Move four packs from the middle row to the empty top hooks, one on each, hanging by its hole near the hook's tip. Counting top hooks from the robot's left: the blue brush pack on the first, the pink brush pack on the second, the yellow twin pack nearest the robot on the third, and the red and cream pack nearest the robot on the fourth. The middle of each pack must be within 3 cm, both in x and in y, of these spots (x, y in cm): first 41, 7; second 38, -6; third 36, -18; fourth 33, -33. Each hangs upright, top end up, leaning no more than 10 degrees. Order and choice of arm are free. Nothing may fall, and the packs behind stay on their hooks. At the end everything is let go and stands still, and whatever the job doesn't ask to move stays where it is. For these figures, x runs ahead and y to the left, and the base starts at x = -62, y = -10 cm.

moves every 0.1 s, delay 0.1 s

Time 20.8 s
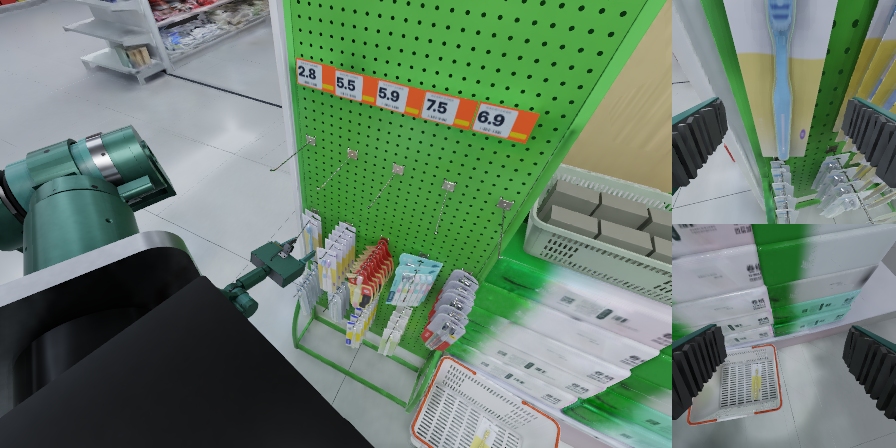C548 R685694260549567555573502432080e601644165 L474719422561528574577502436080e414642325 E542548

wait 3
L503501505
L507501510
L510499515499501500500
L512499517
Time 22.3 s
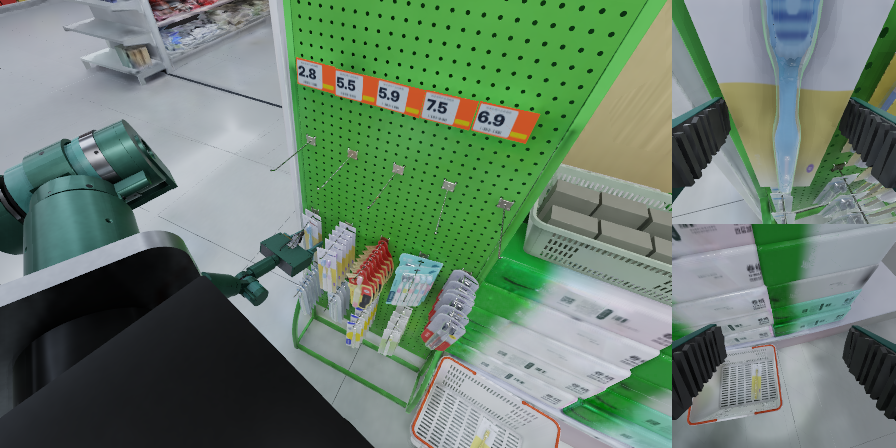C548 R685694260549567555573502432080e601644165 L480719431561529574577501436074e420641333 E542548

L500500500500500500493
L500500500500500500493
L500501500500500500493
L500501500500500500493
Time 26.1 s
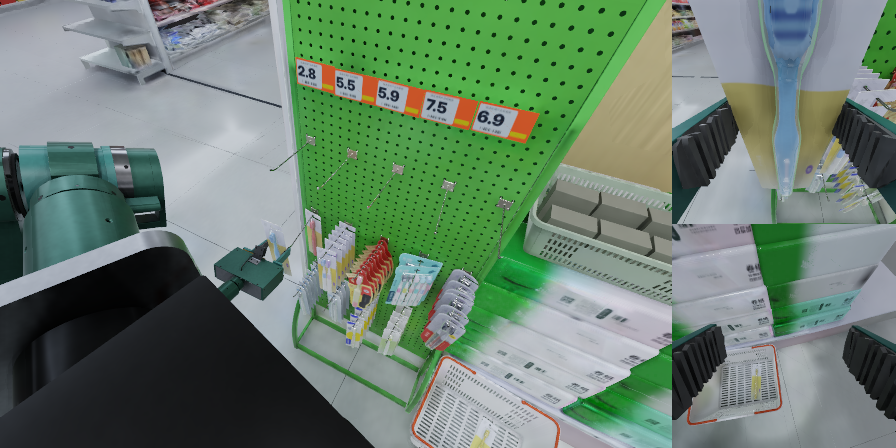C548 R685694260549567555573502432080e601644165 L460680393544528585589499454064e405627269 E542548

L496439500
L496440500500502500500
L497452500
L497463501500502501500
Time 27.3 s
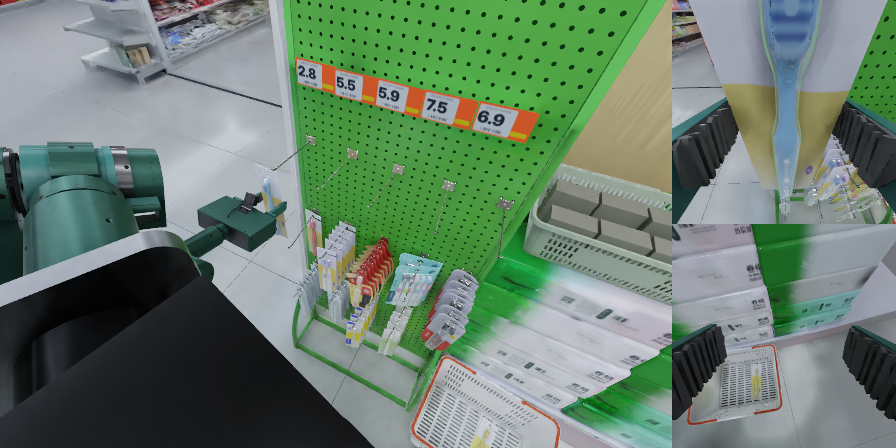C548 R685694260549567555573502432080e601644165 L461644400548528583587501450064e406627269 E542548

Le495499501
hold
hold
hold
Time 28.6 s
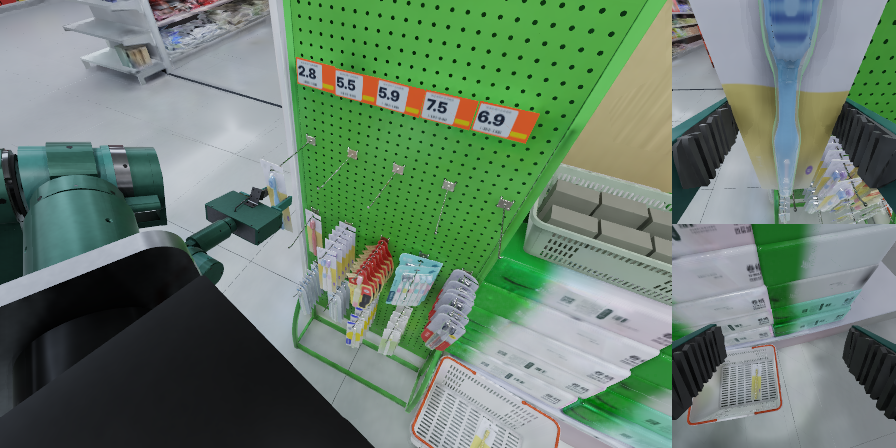C548 R685694260549567555573502432080e601644165 L464644405548527583587500450064e404630275 E542548

Le494499502
Le494499502
hold
hold
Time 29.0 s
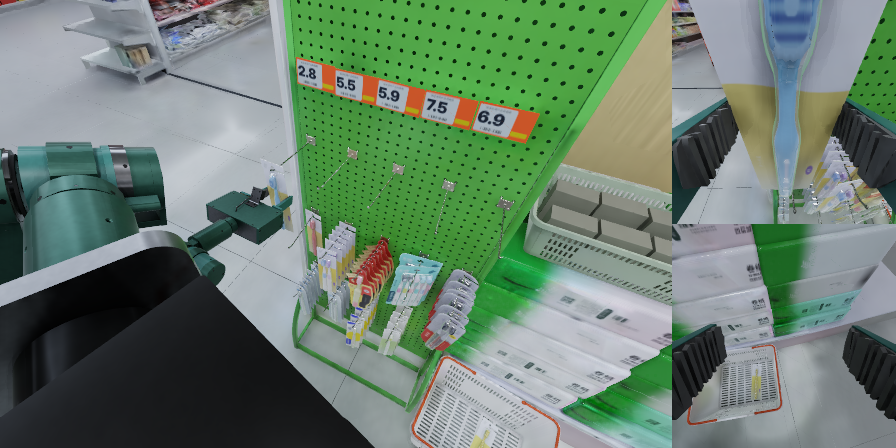C548 R685694260549567555573502432080e601644165 L464644405548528584587500451064e403630276 E542548

hold
L501503502501501500500
L503506504
L506505507
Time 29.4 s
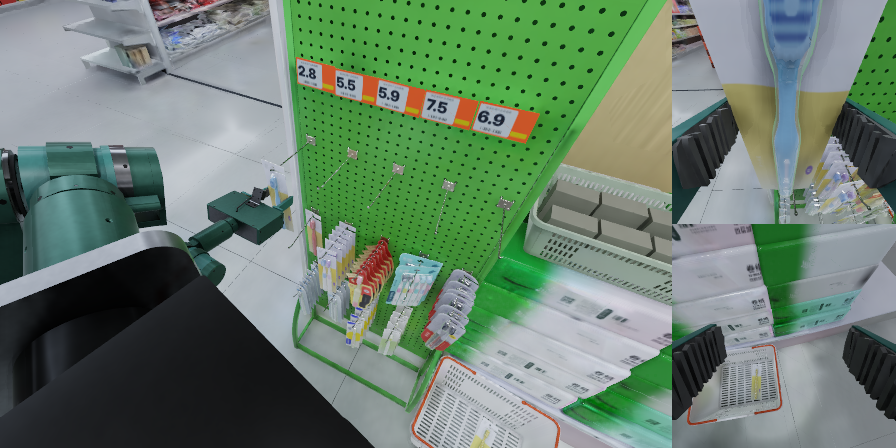C548 R685694260549567555573502432080e601644165 L464645406548527583586501450064e403630277 E542548

L508502510
L506503508e497505512
L503506505e494502509
L501504502501501501516
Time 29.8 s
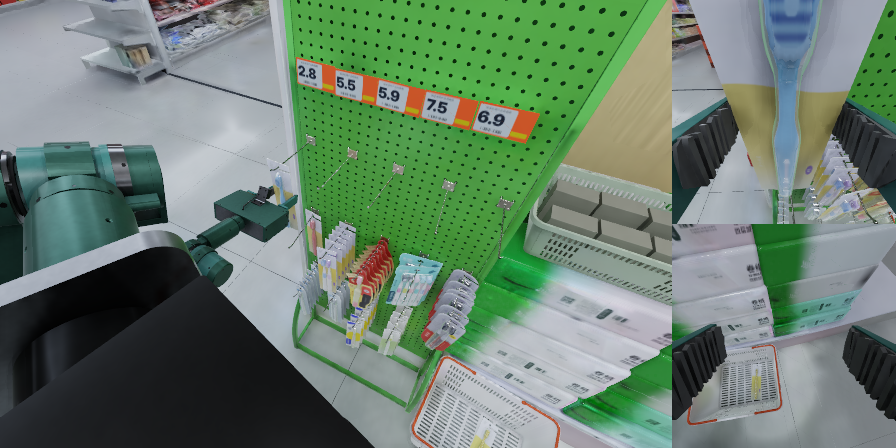C548 R685694260549567555573502432080e601644165 L467647409548527583587500450064e403632281 E542548

L500501501500500500516
L500500500500500500507
hold
hold
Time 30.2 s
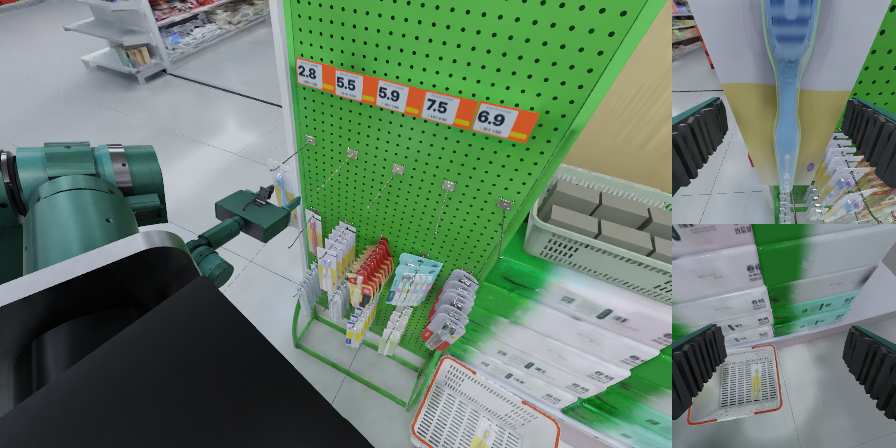C548 R685694260549567555573502432080e601644165 L467647409549527583586501449079e402632281 E542548

hold
hold
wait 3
L497501495
L494501489
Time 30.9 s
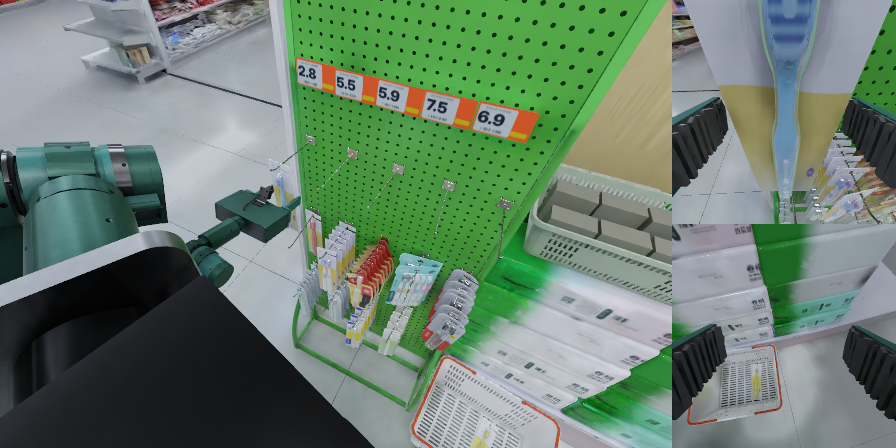C548 R685694260549567555573502432080e601644165 L467647409549527583586501449079e402632280 E542548

L487503478
L482504468
L483511469
L485517474
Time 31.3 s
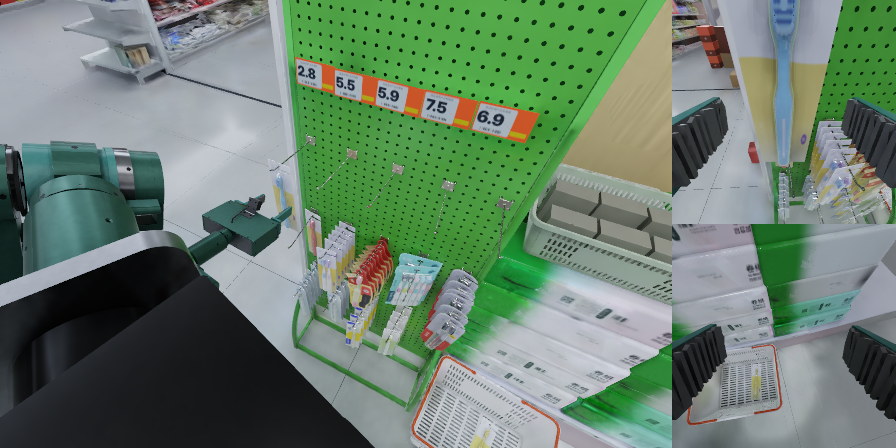C548 R685694260549567555573502432080e601644165 L461648399549526583586501449079e399625271 E542548

L490528485
L494539493
L496551498
L497560501499500500500
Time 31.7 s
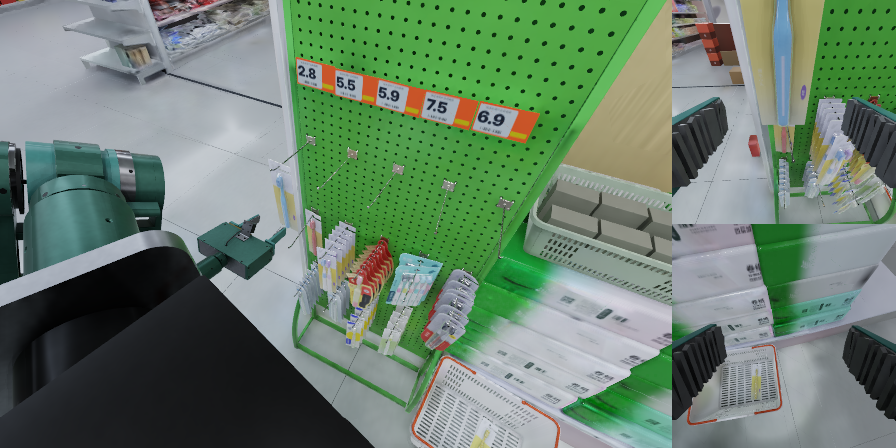C548 R685694260549567555573502432080e601644165 L458663393549527583586501449079e399622266 E542548

L498564502
L499563503
L499563502500501500500
L499563503
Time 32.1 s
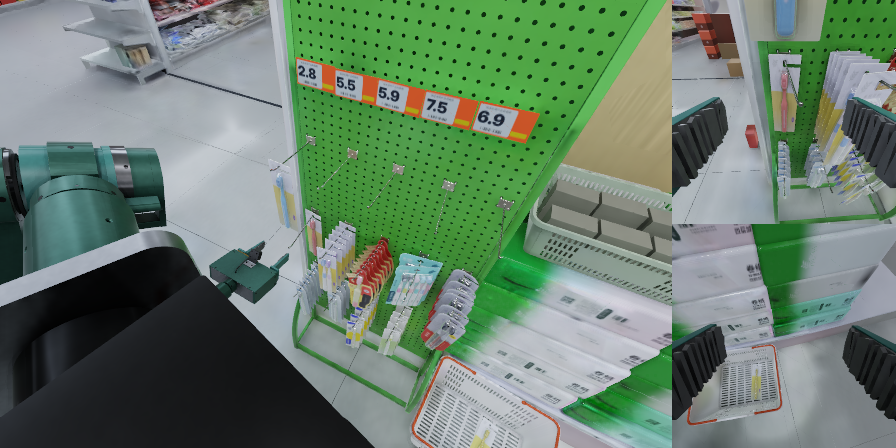C548 R685694260549567555573502432080e601644165 L457691393549528582586500449079e404629274 E542548

L500555506
L502548507499500500500
L508535515
L512524523
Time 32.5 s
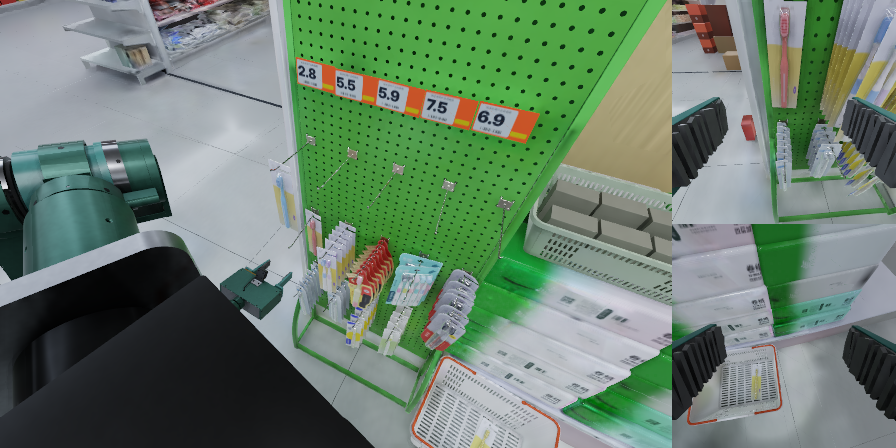C548 R685694260549567555573502432080e601644165 L457714395550529582585500448079e410638289 E542548

L518512532
L523505538
L525500541
L525499541
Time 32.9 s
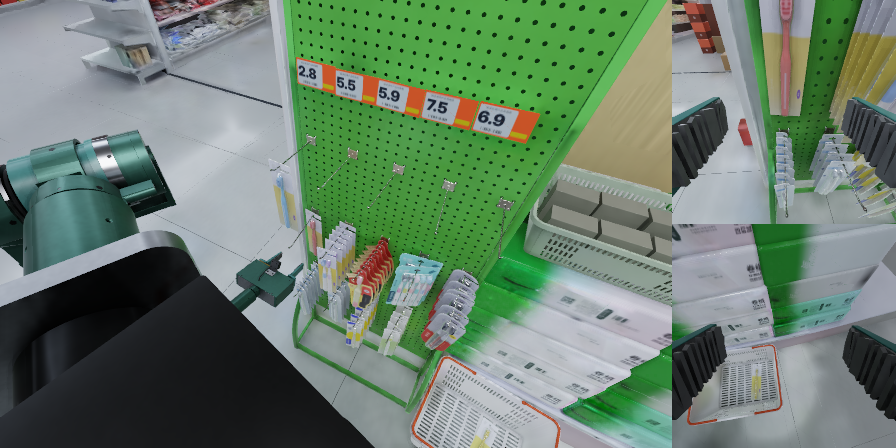C548 R685694260549567555573502432080e601644165 L466719409550529582585500448079e417643303 E542548

L524499539
L522499537
L515499526
L509499516
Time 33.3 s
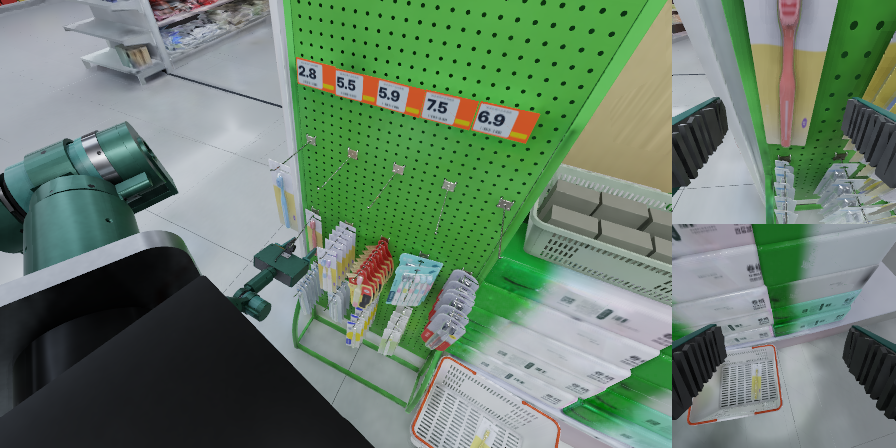C548 R685694260549567555573502432080e601644165 L475719425550528582585500448079e424644316 E542548

L504500507
L501500502
L500501500
hold
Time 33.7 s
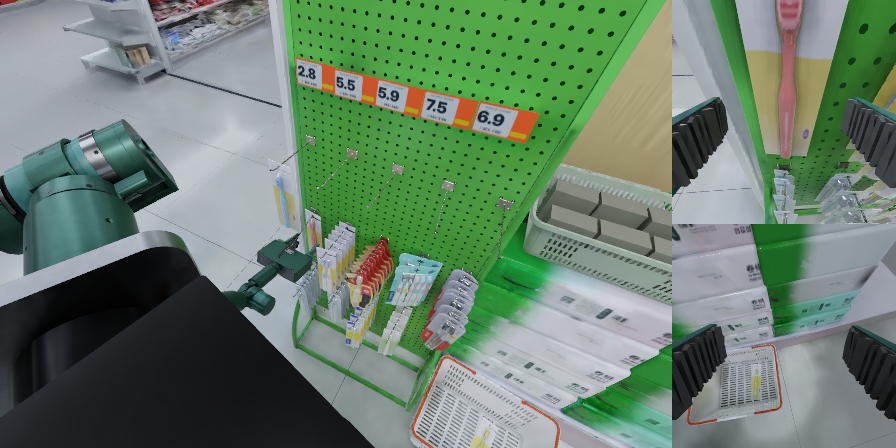C548 R685694260549567555573502432080e601644165 L476719427550529582585500448079e426644320 E542548

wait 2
L503500506
L506499510
L509498514
L511500517
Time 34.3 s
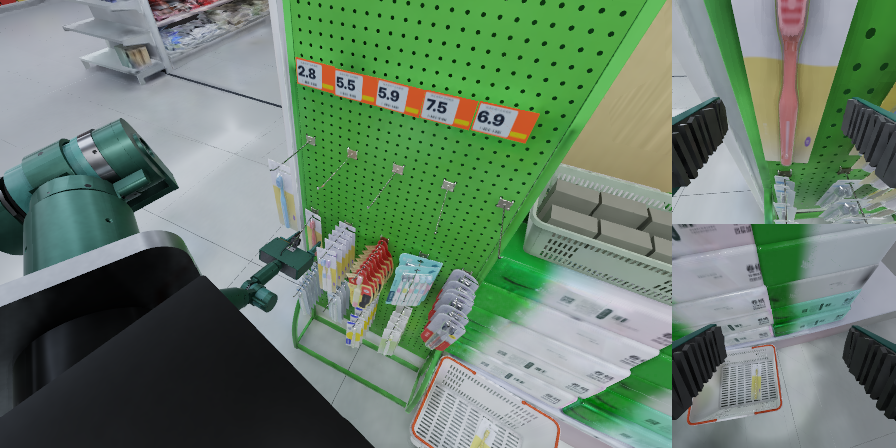C548 R685694260549567555573502432080e601644165 L478719430550528582585500448079e428644323 E542548

L510499515
L508499512
L505500506
L501499502
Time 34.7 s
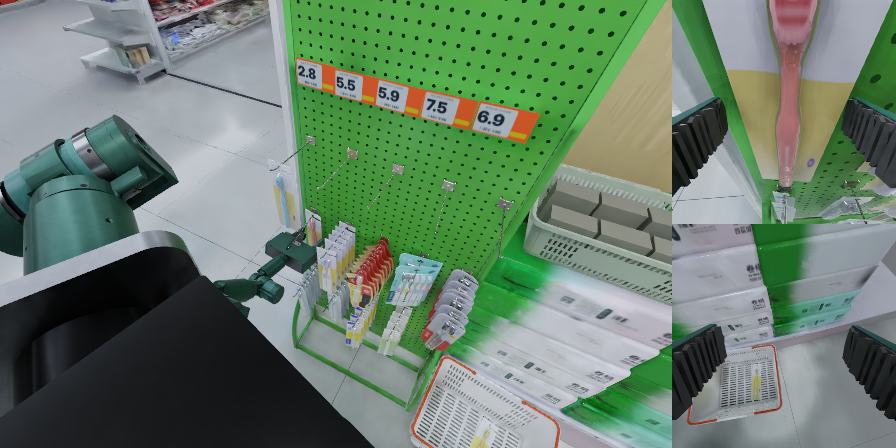C548 R685694260549567555573502432080e601644165 L482719435550529582585500448079e431644329 E542548

L500500500501500500495
L500500500501500500495
L500500500500500500493
L500501500500500500493
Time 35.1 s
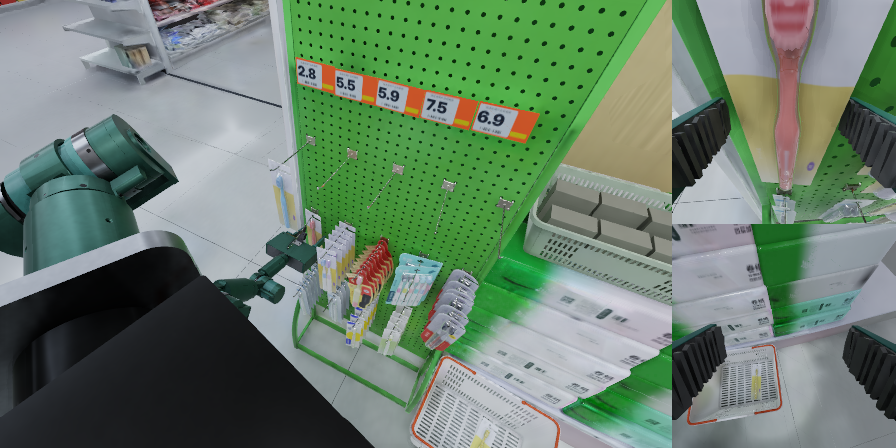C548 R685694260549567555573502432080e601644165 L482719436550528582585500448074e431644329 E542548

L500501500500500500493
L500500500500500500493
L500500500500500500493
L500501500500500500493
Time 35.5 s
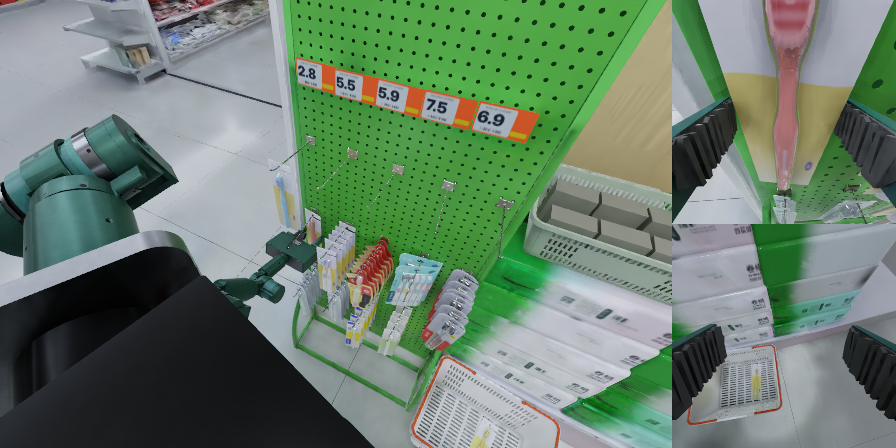C548 R685694260549567555573502432080e601644165 L482719436550528582586500448066e431644329 E542548

L500500500500500500493
L500500500500500500495
L500501500500500500495
L500500500500500500507
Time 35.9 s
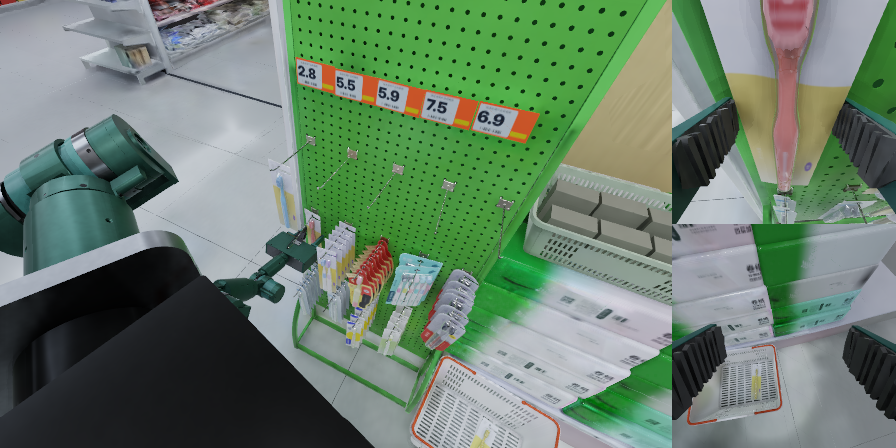C548 R685694260549567555573502432080e601644165 L482719436550528582586500448064e431644329 E542548

hold
hold
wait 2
L499498496
L498496493
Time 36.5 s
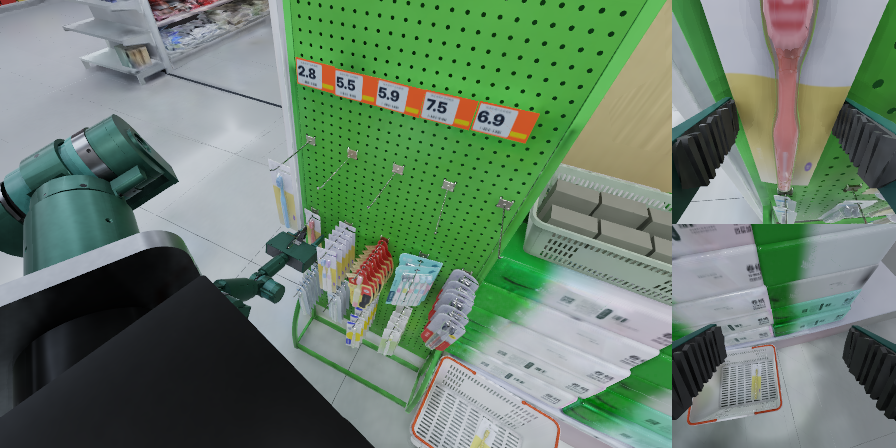C548 R685694260549567555573502432080e601644165 L482718436550528582586501448064e431644328 E542548

L495498487500498500500
L492500483500497500500
L490502477499496500500
L488502474499495500500
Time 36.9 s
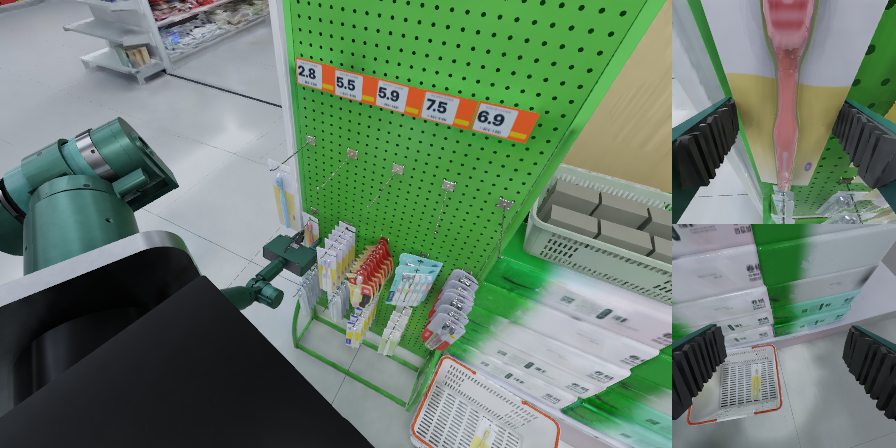C548 R685694260549567555573502432080e601644165 L480716430547527584587501451064e430645320 E542548

L488503472500495500500
L488503472500495500500
L488503472499495499500
L488502473499495499500
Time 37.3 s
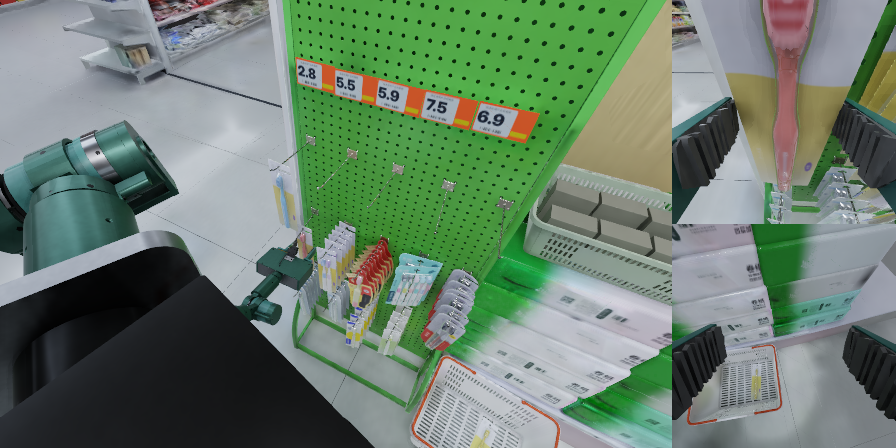C548 R685694260549567555573502432080e601644165 L474717419541528587591500458064e430644306 E542548

L488502473500495500500
L488502473500495500500
L490502477499496499500
L492501481500497499500
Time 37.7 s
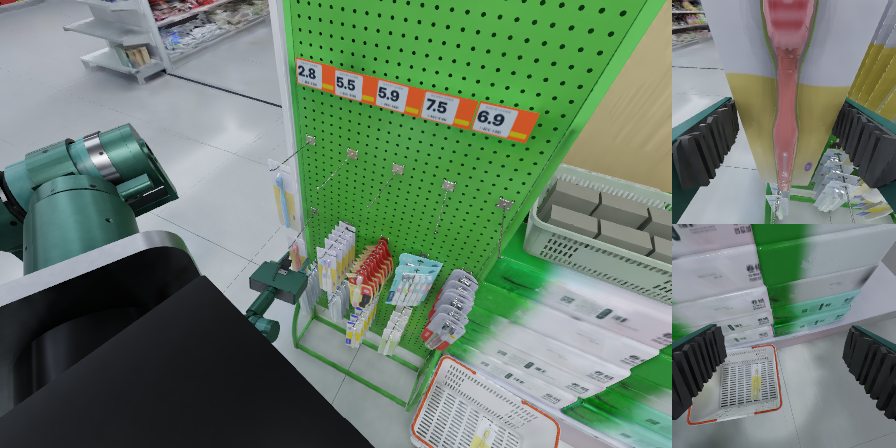C548 R685694260549567555573502432080e601644165 L469718407534528590593499464064e431643295 E542548

L493499485
L495497489
L495497489
L494498488
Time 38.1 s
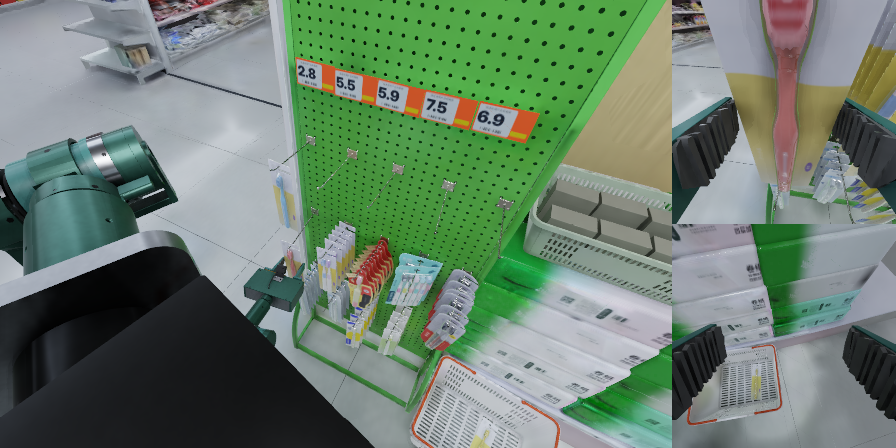C548 R685694260549567555573502432080e601644165 L466717402532527591594499467064e431641289 E542548

L490498482
L488497476
L493491478e485491478
L498484483e487489477
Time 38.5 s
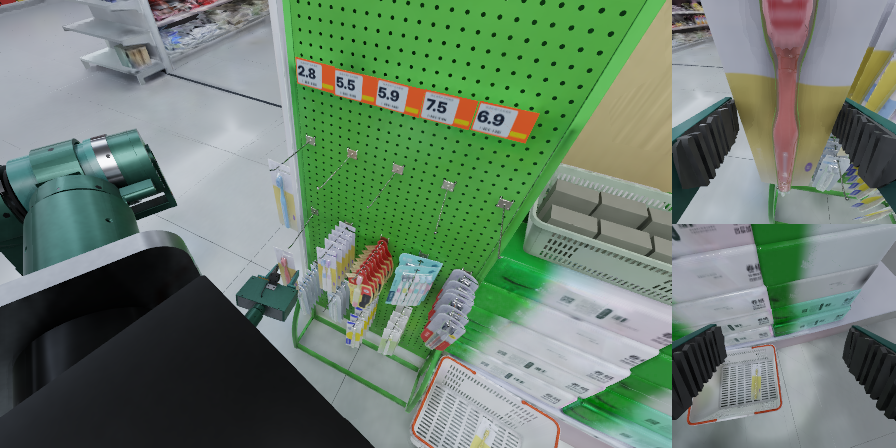C548 R685694260549567555573502432080e601644165 L463715394532527591594499466064e427639282 E542548

L506472487
L512462489499501501500
L517454487
L517448486499501499500
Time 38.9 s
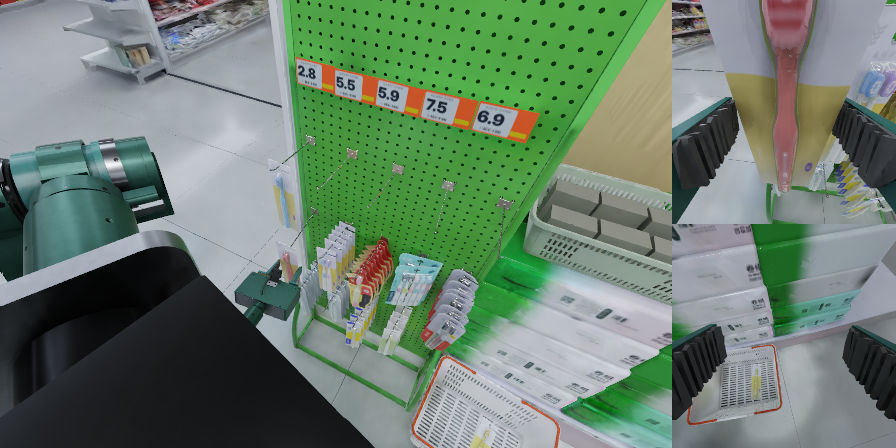C548 R685694260549567555573502432080e601644165 L467700389533527590594501466064e422632271 E542548

L520443485499502498500
L519445485498502497500
L518445486498501498500
L519444486499501498500e480489495
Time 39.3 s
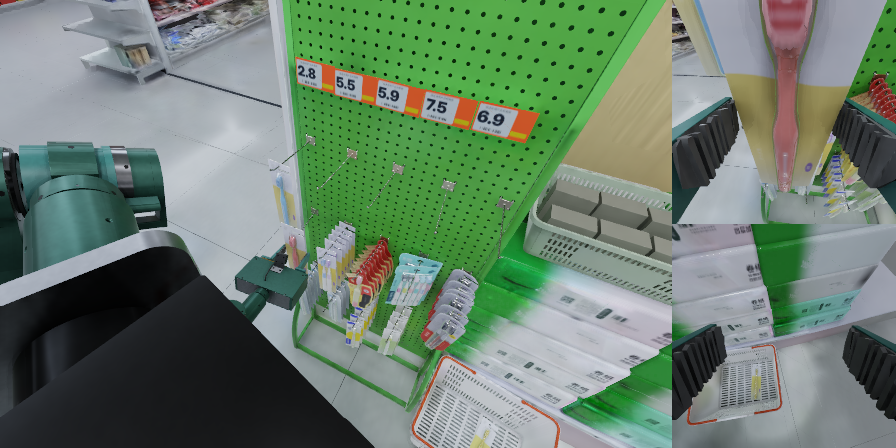C548 R685694260549567555573502432080e601644165 L475675383535528589593501463064e410625265 E542548

L518447487e479493503
L517450488499502499500
L514460491
L511469494
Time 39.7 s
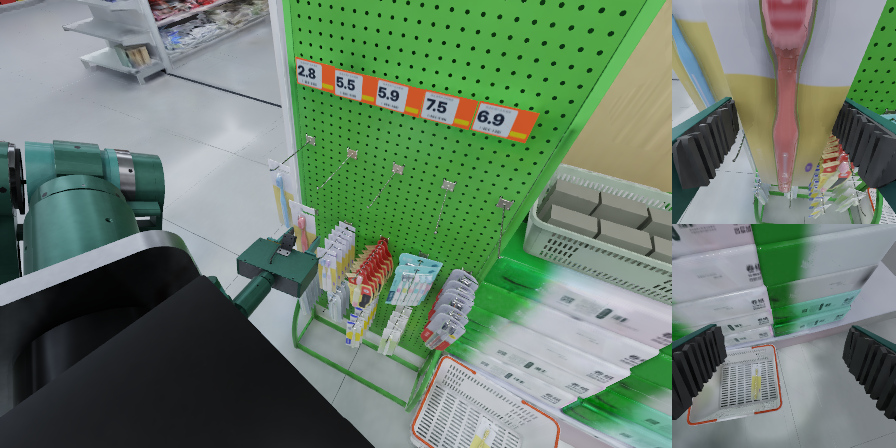C548 R685694260549567555573502432080e601644165 L483652378538528588592500461064e402623266 E542548

L511480502e490514528
L511488510e489521541
L509494513
L507497512
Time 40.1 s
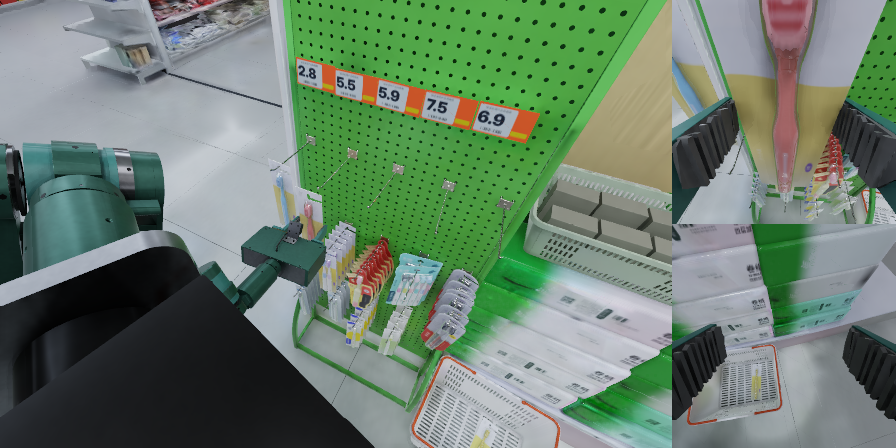C548 R685694260549567555573502432080e601644165 L487644380538528588592499461064e400627276 E542548

L505498508e496510526
L504500506e493509527
L502500504
hold
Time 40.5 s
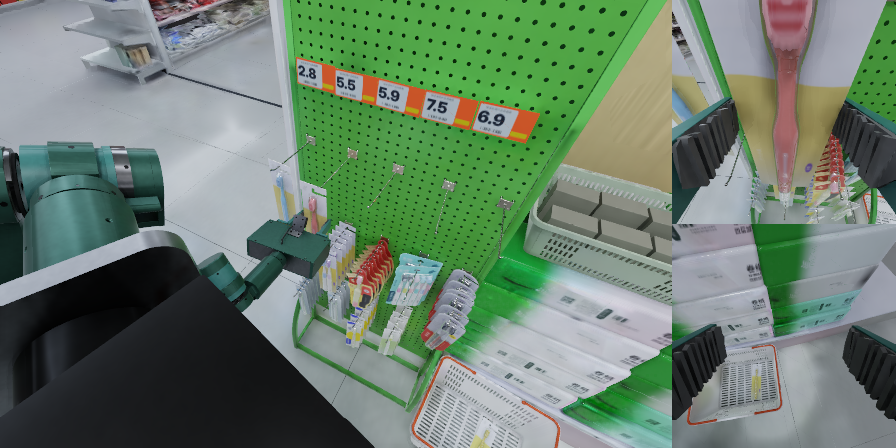C548 R685694260549567555573502432080e601644165 L489643383538528588592500461064e399631285 E542548

hold
hold
L502501504500501500500
L504501507501502500500
L504501508
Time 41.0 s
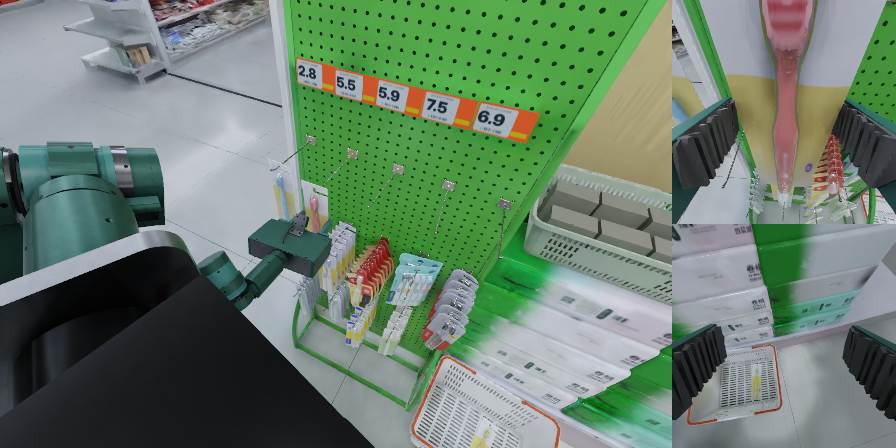C548 R685694260549567555573502432080e601644165 L490644384539528588591499460064e399632287 E542548

L503501507e498505518
L503501506e498505518
L504501506
L504502506
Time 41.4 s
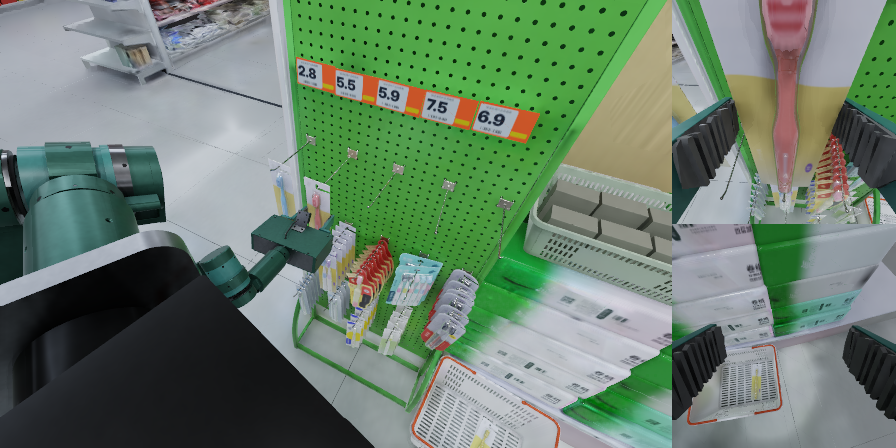C548 R685694260549567555573502432080e601644165 L491644387540527588591500459064e398634293 E542548

L503503505
L501502503
hold
hold
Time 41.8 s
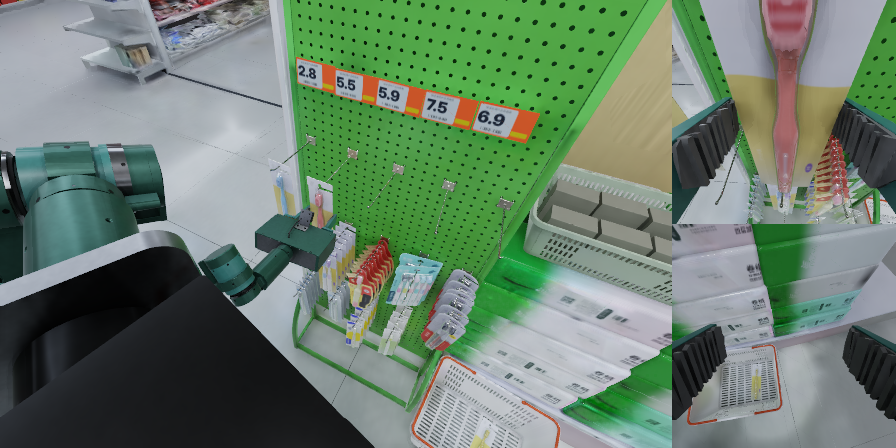C548 R685694260549567555573502432080e601644165 L492645389540527588591500459064e399635295 E542548

hold
L501502502
L501504503
L503504505
L504503507
L505502507
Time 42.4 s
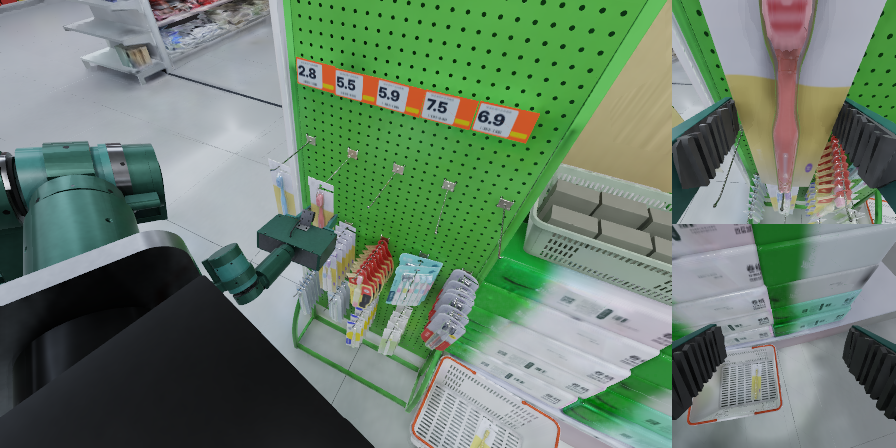C548 R685694260549567555573502432080e601644165 L493646390539527588591500459064e400636296 E542548

L506503507
L504504505
L502504504
L500503502500500500516
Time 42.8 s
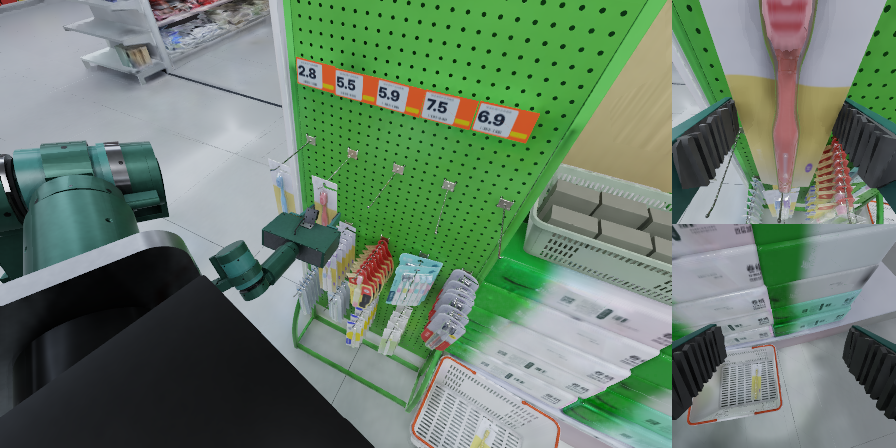C548 R685694260549567555573502432080e601644165 L495648393539527588591500459064e402637299 E542548

L500501500500500500516
L500501500500500500507
hold
hold
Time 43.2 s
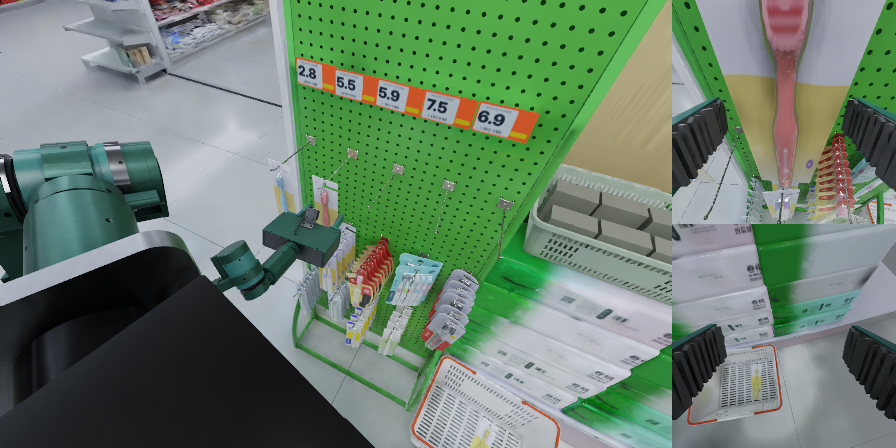C548 R685694260549567555573502432080e601644165 L495648393540527588591500459079e402637299 E542548

hold
hold
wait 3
L498500494
L494501489
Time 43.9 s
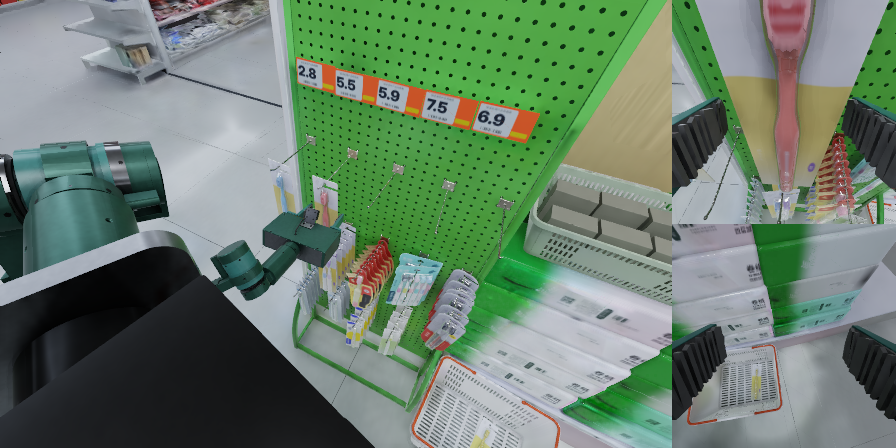C548 R685694260549567555573502432080e601644165 L494648393539527588591500459079e401636298 E542548

L488503477
L483503467
L484511470
L486519476e484486484
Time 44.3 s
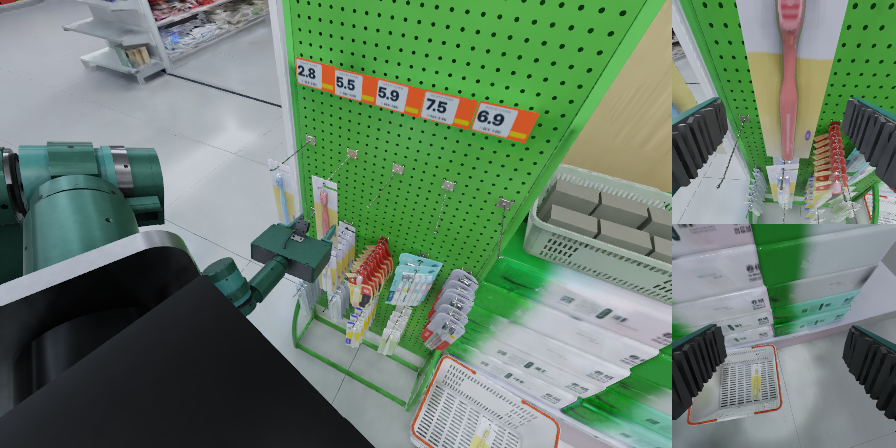C548 R685694260549567555573502432080e601644165 L489649383539527588591499459079e396632289 E542548

L492531485499499501500e491494496
L497540493
L500551497500498500500
L502560499
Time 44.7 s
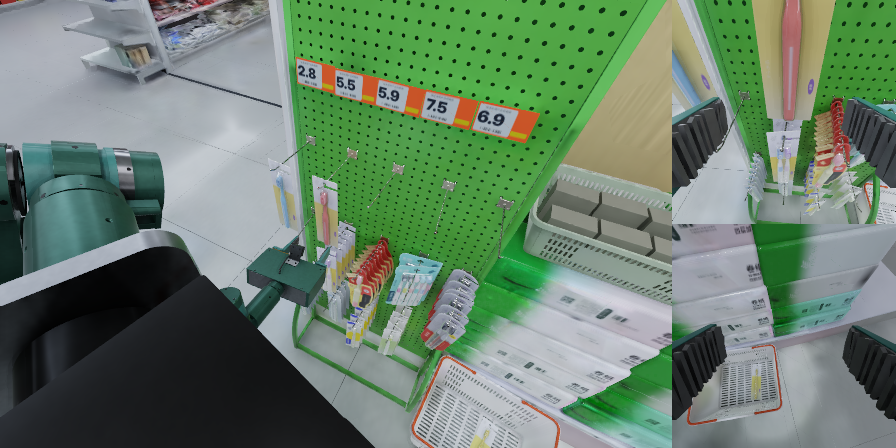C548 R685694260549567555573502432080e601644165 L486665377538528588592499461079e394629285 E542548

L502563500500498501500e518515517
L502563501500497501500
L503562500
L503560500500498501500
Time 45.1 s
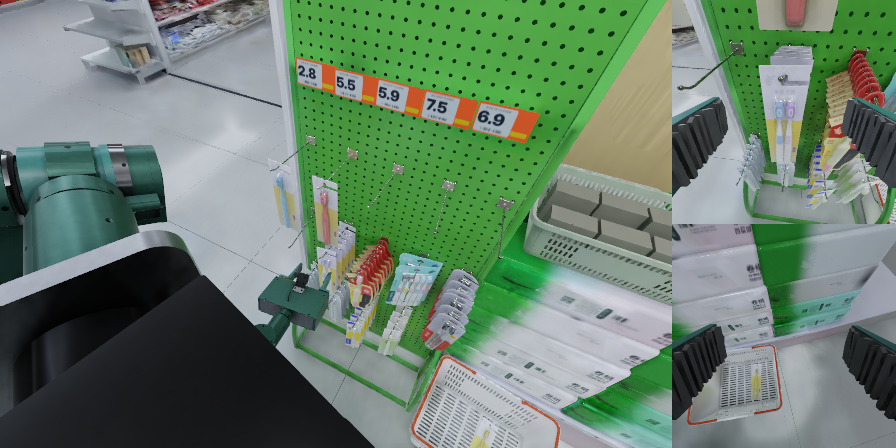C548 R685694260549567555573502432080e601644165 L487693376535529589593498464079e403635291 E542548

L504549505
L506538508501499500500
L508525517
L510516525
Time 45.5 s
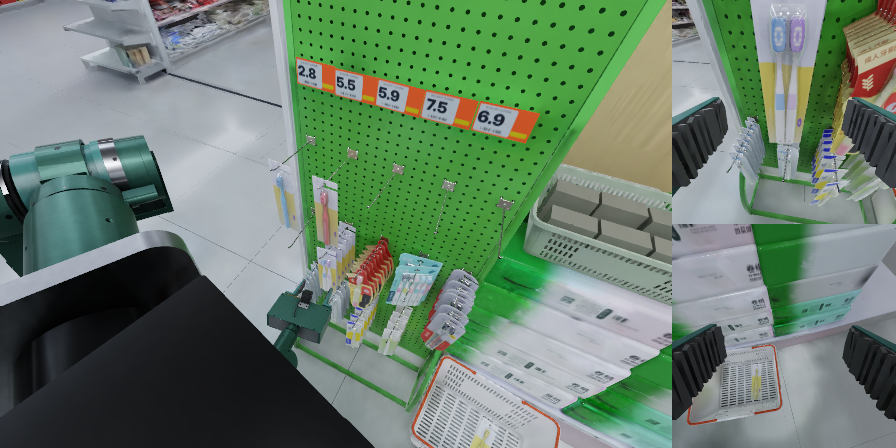C548 R685694260549567555573502432080e601644165 L488713379532530590594499466079e416641299 E542548

L509507522
L506501516
L503500508
L501500502
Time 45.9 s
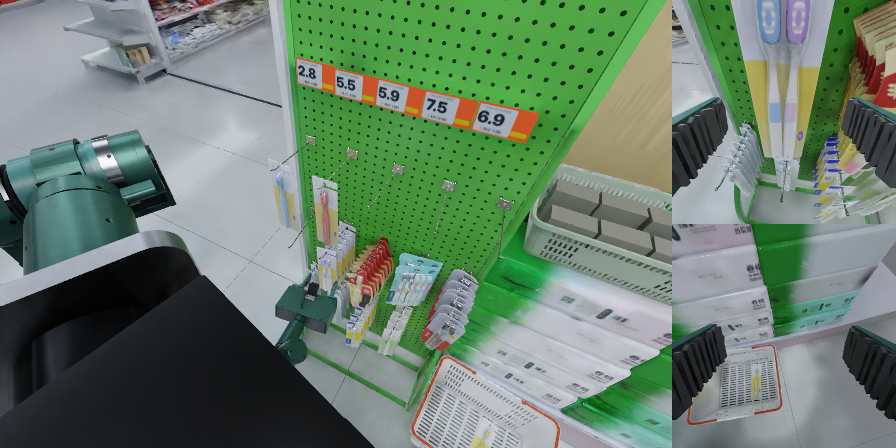C548 R685694260549567555573502432080e601644165 L491716386533529590594499466079e421642305 E542548

hold
hold
L502501505
L503501511500499500500
L505501516
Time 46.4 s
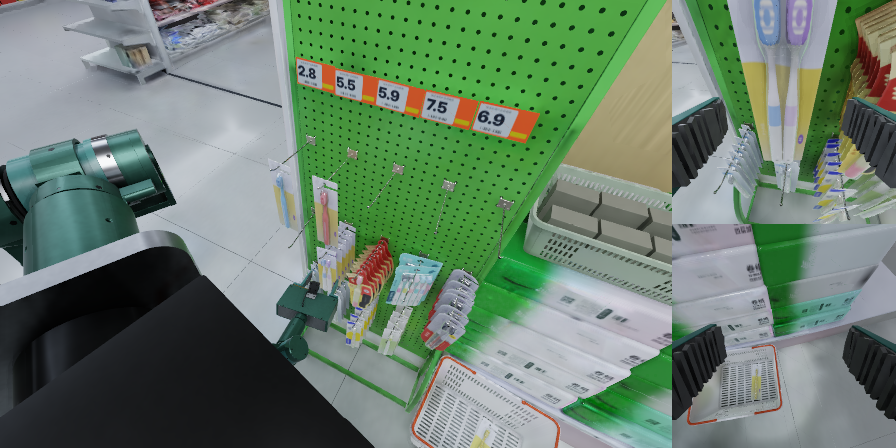C548 R685694260549567555573502432080e601644165 L492716388532529590594499467079e422643306 E542548

L506501519
L505500516
L504499513
L503500507
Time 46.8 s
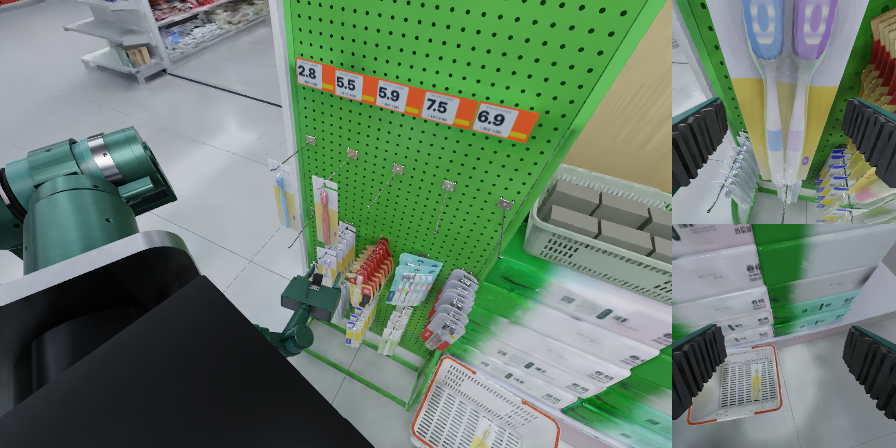C548 R685694260549567555573502432080e601644165 L494716395532529590594499467079e425643310 E542548

L501500502
L500500500500500501495
L500500500500500501495
L500500500500500500493
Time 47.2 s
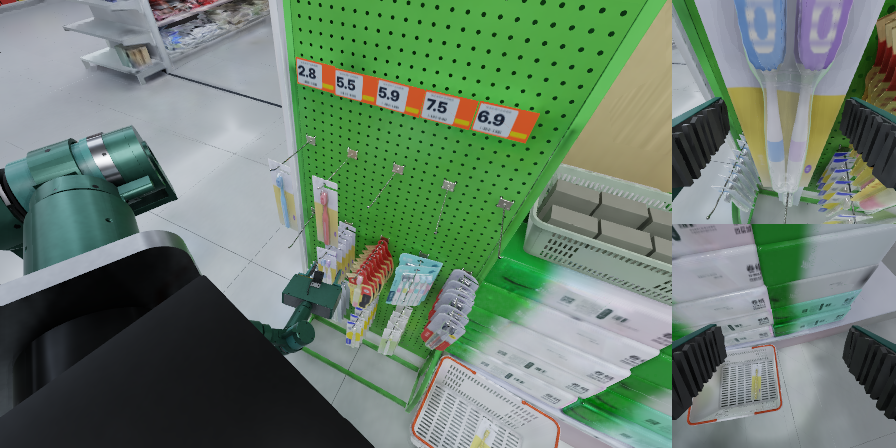C548 R685694260549567555573502432080e601644165 L494716396532529590594499467076e425643311 E542548

L500501500500500500493
L500501500500500500493
L500500500500500500493
L500500500500500500493
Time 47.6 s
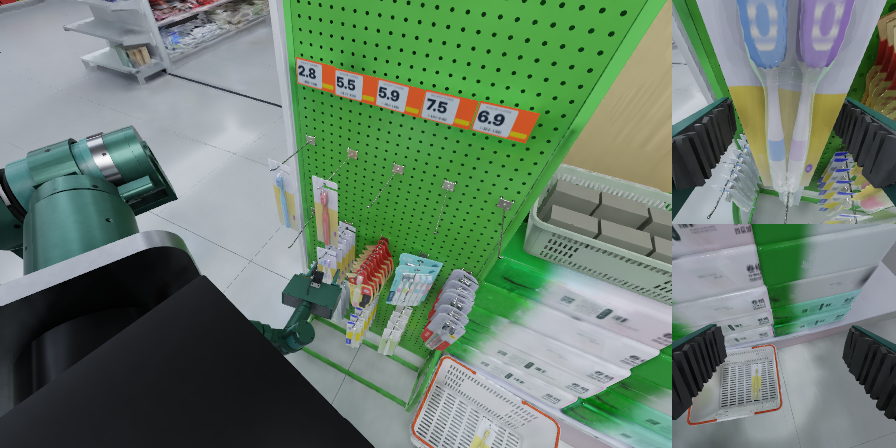C548 R685694260549567555573502432080e601644165 L494716396532529590594500467066e425643311 E542548

L500500500500500500493
L500500500500500500493
L500501500500500500493
L500501500500500500493
